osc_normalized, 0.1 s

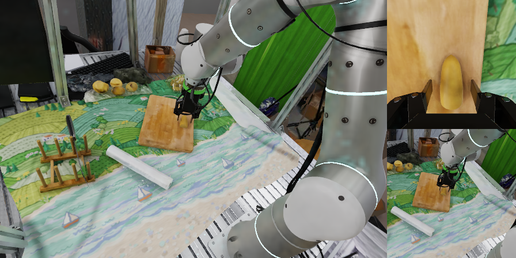R 579 -114 36, 0 0 -100, -59 -81 0, 58. Camera 33 411 730, 48 -53 -70, -55 -80 23

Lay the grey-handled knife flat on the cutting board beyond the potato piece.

[0.005, 0.004, 0.014, -0.002, -0.001, 0.005, -0.24]
